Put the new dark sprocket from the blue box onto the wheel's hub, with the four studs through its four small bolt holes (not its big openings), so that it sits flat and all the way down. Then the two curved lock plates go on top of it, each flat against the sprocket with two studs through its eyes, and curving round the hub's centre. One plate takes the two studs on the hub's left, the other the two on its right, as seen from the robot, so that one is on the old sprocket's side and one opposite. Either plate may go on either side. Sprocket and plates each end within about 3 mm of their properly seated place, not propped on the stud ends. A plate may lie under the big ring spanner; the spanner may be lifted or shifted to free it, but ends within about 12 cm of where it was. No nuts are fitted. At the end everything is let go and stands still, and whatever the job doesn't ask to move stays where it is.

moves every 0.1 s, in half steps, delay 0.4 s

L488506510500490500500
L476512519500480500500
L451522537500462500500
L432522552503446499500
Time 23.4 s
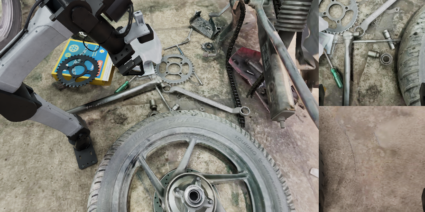C559 R576621162545586524545502411098 L482618359544587521544500410098

L413526562503434499500
L408530567503426499500
L403534571503422499500
L404534569503422499500
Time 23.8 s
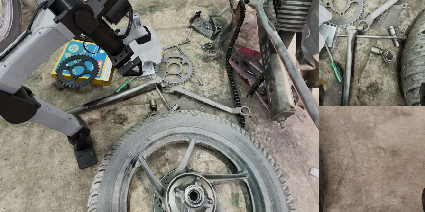C559 R576621162545586524545502411098 L480621361540589522550499413098

L402536570503422499500
L401534567503422499500
L399536566502420501500
L402536566502420501500
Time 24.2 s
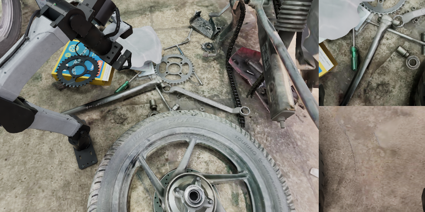C559 R576621162545586524545502411098 L465629373527589536581500441098

L396550567503422499500
L390564566504422497500
L388576558508428498500
L389584552511434497500
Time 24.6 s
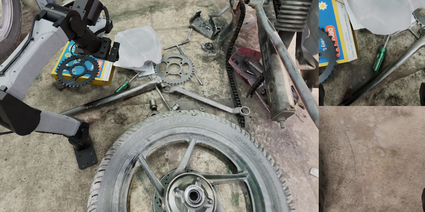C559 R576621162545586524545502411098 L452635384512590543596500473098

L392586542513442498500
L395586535513448498500
L415572523509458500500
L433558512504468502500
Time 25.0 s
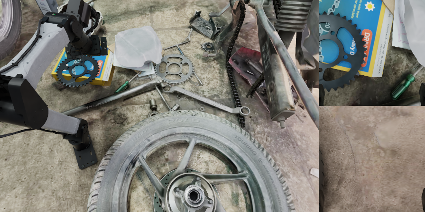C559 R576621162545586524545502411098 L433647398494587548598497517098

L452538504499476502500
L461526502499482502500
L472512501499488502500
L481504501501492503500
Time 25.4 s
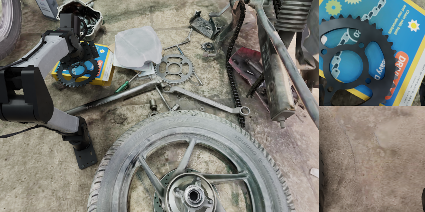C559 R576621162545586524545502411098 L419661405483584551591493542098

L486500501502494501500
L488500501
L488500501
L490500502
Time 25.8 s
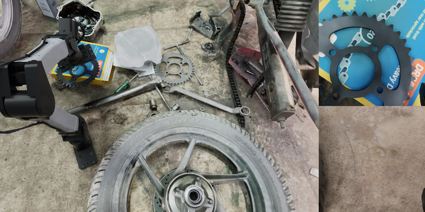C559 R576621162545586524545502411098 L414665406479585549588494548098

L490498502
L490498502
L489498503
L489498503
L490498502
L490498502
L489498503
L481512506500492500500
L472526510497488501500
L465542511492486498500
L463548510490484497500
L471534507495488497500
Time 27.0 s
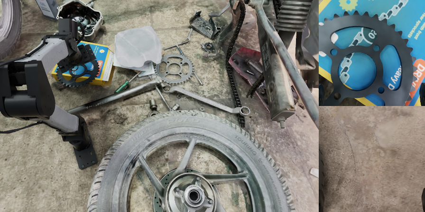C559 R576621162545586524545502411098 L414666406479585549587494549098

L480526508496492498500
L484526505496492498500
L487522502496494498500
L491522500495496497500
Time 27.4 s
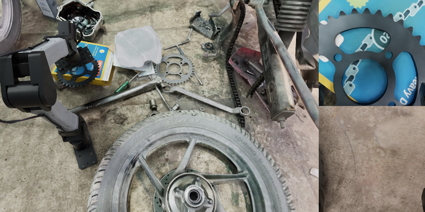C559 R576621162545586524545502411098 L410672407477587544584495553098

L493520501495496497500
L493516501
L495512502
L495510502498496499500
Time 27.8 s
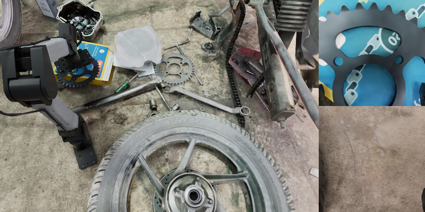C559 R576621162545586524545502411098 L408676408476588540583497556098

L493514501
L493516501496496500500
L496508500498498499500
L497500501
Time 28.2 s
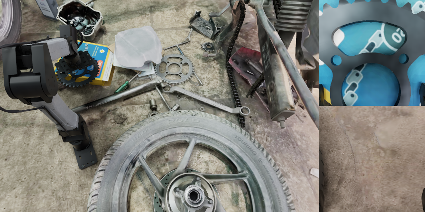C559 R576621162545586524545502411098 L408679407477590538583498556098

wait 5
L498500504
hold
hold
hold
L499500502502498501467
L499500502502500501467
L503500504503502499483
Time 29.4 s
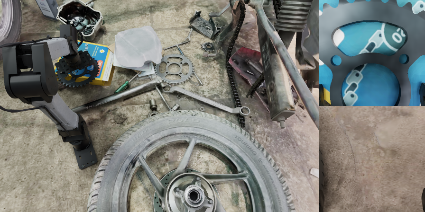C559 R576621162545586524545502411098 L408679407477590537583498556098

L504500502503502499487
L504500502503502499487
L504500502503502499487
L504478500
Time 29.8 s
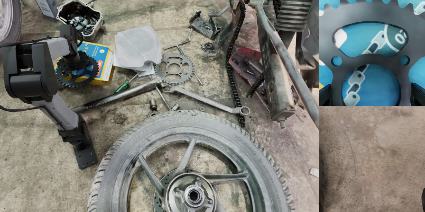C559 R576621162545586524545502411098 L407679407476590536582499557079

L505454498501502498490
L505454503
L503456511507502499490
L500460516511502501490
L500460518512502502490
L500460518512502502490
L500460518512502502490
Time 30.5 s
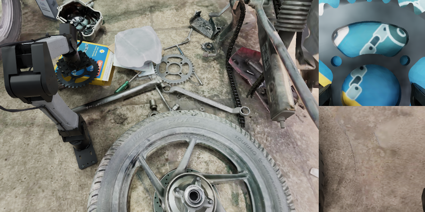C559 R576621162545586524545502411098 L408678405477592533582500557079

L500460518512502502490
L500460518512502502490
L499460515510502503490
L499460515510502503490
L498464517512502502490
L497464519514502503490
L497464519512502502490
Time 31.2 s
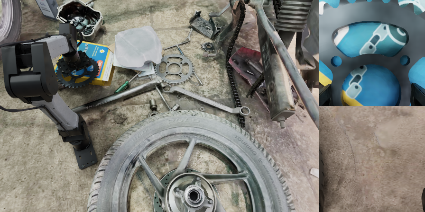C559 R576621162545586524545502411098 L408678405478592532582500557079

L498464517512502502490
L497464519514502503490
L497464519513502505490
L498464517512502504490
L497464519512502502490
L497466519514502503490
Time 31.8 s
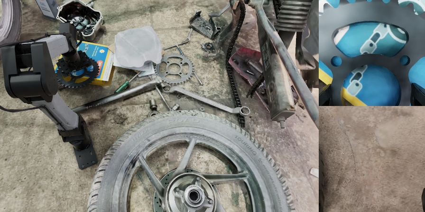C559 R576621162545586524545502411098 L408678405478592531582500557079

L497470519514502503490
L498470517512502504490
L498470517512502504490
L498470517512502504490
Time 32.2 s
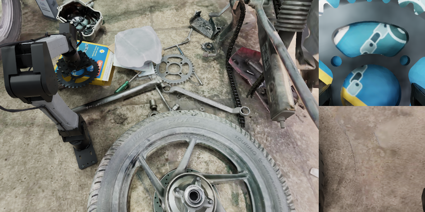C559 R576621162545586524545502411098 L408678405478593531582500557079

L497470519512502504490
L497470519512502504490
L497470519513502505490
L497470519513502505490
L498470517512502504490
L498470517512502504490
L497470519513502505490
L497470519513502505490
L498470517512502504490
L498470517512502504490
L497470519512502504490
L497470519513502505490
L497470519513502505490
L498470517512502504490
L498470517512502504490
L497470519513502505490
L498470517512502504490
L498470517512502504490
L497470519513502505490
L497470519513502505490
L498470517512502504490
L498470517512502504490
L497470519513502505490
L497470519512502504490
L498470517512502504490
L497470519513502505490
L497470519513502505490
L498470517512502504490
L498470517512502504490
L497470519513502505490
L497470519513502505490
L498470517512502504490
L498470517512502504490
L497470519513502505490
L497470519512502504490
L498470517512502504490
L497470519513502505490
L497470519513502505490
L498470517512502504490
L498470517512502504490
L506450519513506505490
L514432521513508505490
L528392524513516505490
L539356532518522505490
L557326546527530505490
L567306556536534505490
L595320544536546505490
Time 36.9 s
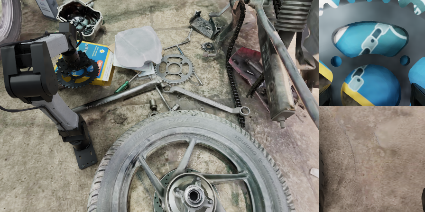C559 R576621162545586524545502411098 L409677403479594527582502557079

L619342527534556504490
L646374510528566503490
L660392501526572502490
L664402494528576499490
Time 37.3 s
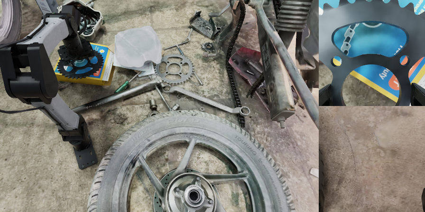C559 R576621162545586524545502411098 L419660404484595527590502544079

L665408488526578498490
L655416473524582497490
L650424464524584497490
L644434454522586496490
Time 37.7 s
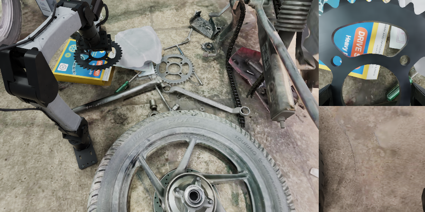C559 R576621162545586524545502411098 L439649403493594533599502516079

L642438446521588495490
L638438435520588492490
L637438426519590490490
L633436412520590488490
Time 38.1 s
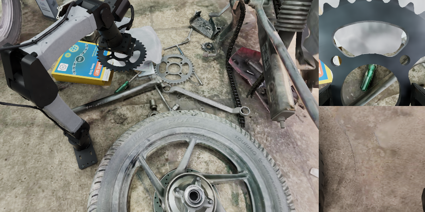C559 R576621162545586524545502411098 L468643395511593536595501468079

L631436402518590487490
L625436392517590484490
L624438387514592482490
L614440375513592480490
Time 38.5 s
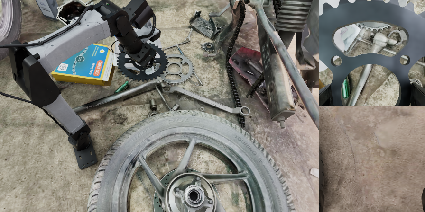C559 R576621162545586524545502411098 L488641382525592529571502429079

L606440364511592479490
L597440352510592476490
L593438346509594475490
L581438339507592474490
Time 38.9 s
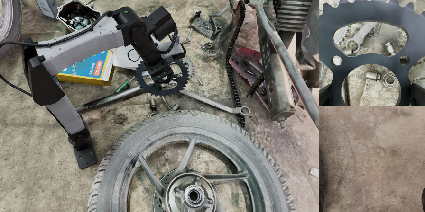C559 R576621162545586524545502411098 L505639364536592515532503405079

L571440332504592475490
L558440327501590476490
L549440322498588474490
L536448329495580475490
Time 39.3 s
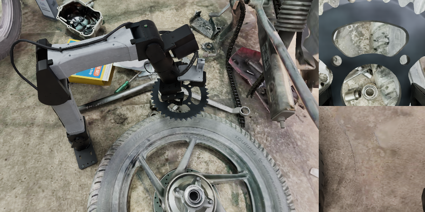C559 R576621162545586524545502411098 L517639344540592500492503400079

L524454336494574477490
L507464354493560483490
L498470368492550485490
L491472377491542486490
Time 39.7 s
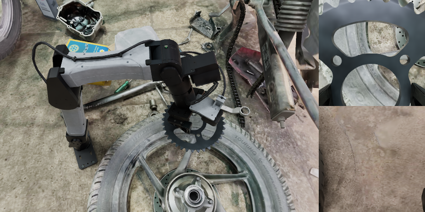C559 R576621162545586524545502411098 L525638315536591481445504416079

L489472381490538488490
L489474392490532490490
L493474403490528490490
L495470425490522490490
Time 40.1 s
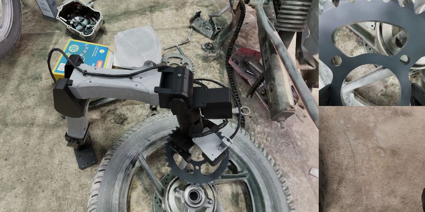C559 R576621162545586524545502411098 L525642294527592472423502436079

L499466438488518489490
L500464453489516487490
L500462462489512487490
L499454463488512484490
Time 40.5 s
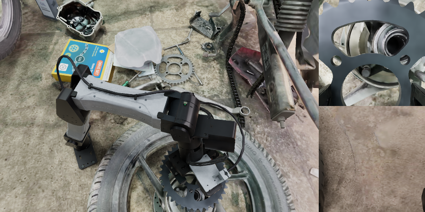C559 R576621162545586524545502411098 L522646282519593469416500446079

L497444467488512484490
L497446467488512484490
L501446473488510484490
L503446472487510482490
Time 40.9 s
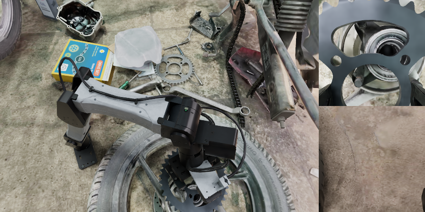C559 R576621162545586524545502411098 L522647278518593468414499449079

L503444472487510482490
L503444472487510482490
L503446472487510482490
L503446472487510482490
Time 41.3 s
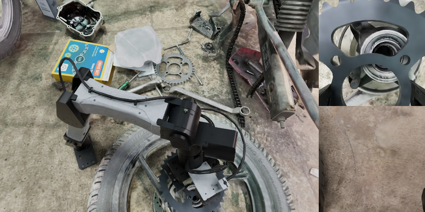C559 R576621162545586524545502411098 L521647277517593468414499450079

L503446472487510482490
L503446472487510482490
L503446472487510482490
L500448475488508484490
L498450483489506487490
L498456490492502489490
L500460496494502490490
L499462497494500490490
L498466499496500491490
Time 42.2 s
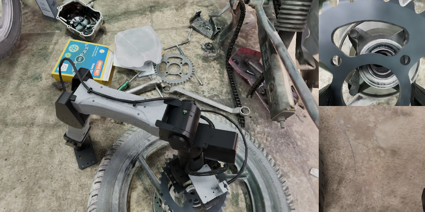C559 R576621162545586524545502411098 L521646275519592466412500452079

L496468498496500491490
L496468498496500491490
L496468498496500491490
L496468498495500493490
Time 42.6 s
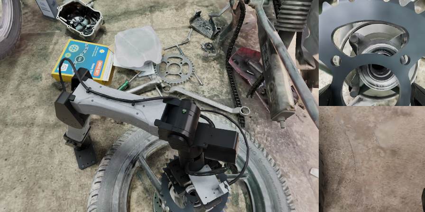C559 R576621162545586524545502411098 L522644274519591464412500453079

L496468498496500491490
L498470499495500493490
L498472499497500494490
L498472499497500494490
L498474499497500494490
L497474501497500494490
L496474500497500494490
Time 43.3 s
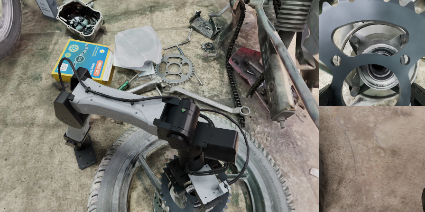C559 R576621162545586524545502411098 L522644274520591464412501453079

L496476500497500494490
L496476500497500494490
L496476500497500494490
L496476500497500494490
L496476500497500494490
L496480500
L498490499
hold
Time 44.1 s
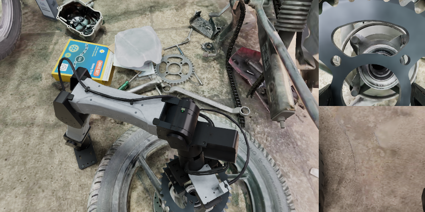C559 R576621162545586524545502411098 L522643274521591464412501453079

L500508500
L500508500
L500508500
L500508500
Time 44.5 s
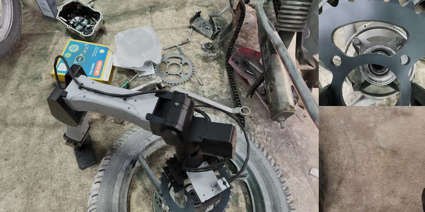C559 R576621162545586524545502411098 L521639274524589462412504453079

L500508500
L501516489500500504490
L501520480
L501522478501502507490
L501528478501500507490
L502532483502498510490
L504534484502498510490
L506538485503498511490
L508540486503498511490
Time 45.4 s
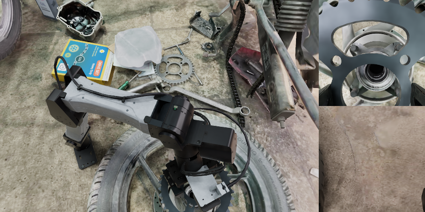C559 R576621162545586524545502411098 L521639271524589461411504455079

L508540489503498511490
L511540492503496511490
L512536495502496508490
L511534497502496508490
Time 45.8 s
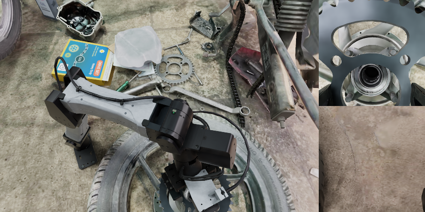C559 R576621162545586524545502411098 L520639269524589460411504456079

L510534498504498509490
L507536499503498511490
L507536499503498511490
L507536499503498511490
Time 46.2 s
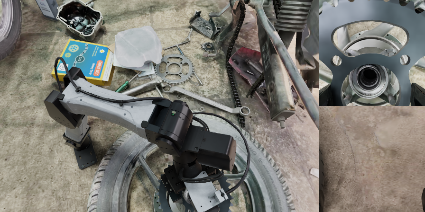C559 R576621162545586524545502411098 L520639268524588460411504455079

L507536499503498511490
L507536499504498509490
L507536499504498509490
L507534499504498509490
L507532499504498509490
L507532499504498509490
L507530499504498509490
L507528499502498508490
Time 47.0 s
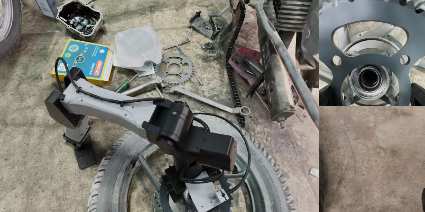C559 R576621162545586524545502411098 L520639268524588460411504455079

L505526498503498506490
L507524499503498506490
L506524501503498506490
L507524499503498506490
L505524498503498506490
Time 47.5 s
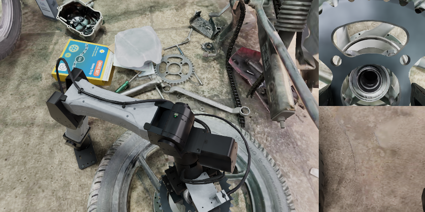C559 R576621162545586524545502411098 L520640268523589460411503455079

L507524499503498506490
L507524499503498506490
L507524499503498506490
L507524499503498506490
L507524499503498506490
L504520500502498505490
L504512500
L502502501
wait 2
L502508501501500503490
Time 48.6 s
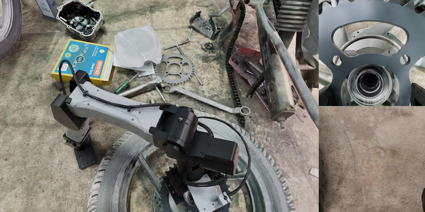C559 R576621162545586524545502411098 L521643268521590461411501455079

L504518502503500504490
L504524500503500506490
L504530500503500506490
L504530500502500508490
L504528500502500508490
L504530500502500508490
L504528500502498508490
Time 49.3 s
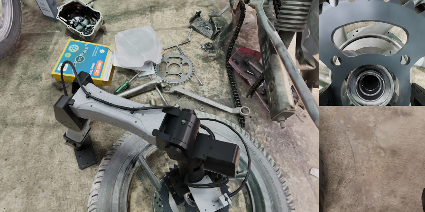C559 R576621162545586524545502411098 L521644268519590462411500455079

L504520500
L505520498
L505520498500500504490
L505520498
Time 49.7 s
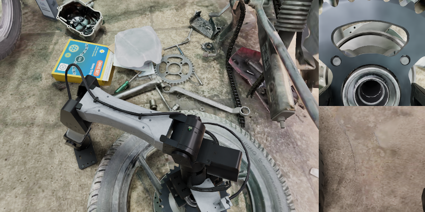C559 R576621162545586524545502411098 L522649268515592464411497455079

L505520498
L505516498
L504518502503500504490
L501522507504500505490
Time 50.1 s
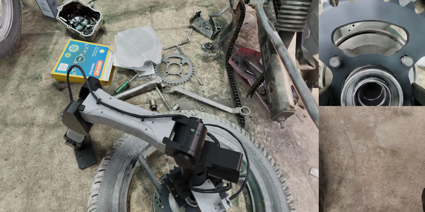C559 R576621162545586524545502411098 L522651268514592464411495454079

L500524509506498506490
L500524509506498506490
L500524509506498506490
L500524509506498506490
L500524509506498506490
L500524509506498506490
L500524509506498506490
L500522509506498506490
L499522506504500505490
L499522506504500505490
L499522506504500505490
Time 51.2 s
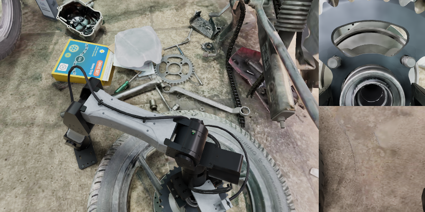C559 R576621162545586524545502411098 L522652268513593465411495454079

L497522505504500505490
L497522505504500505490
L497522505504500505490
L497522505504500505490
L497522505504500505490
L497522505504500505490
L497520505504500505490
L497520505504500505518
L497520505504500505518
L495518504504500505513
L494504503
L496494503
L496494503
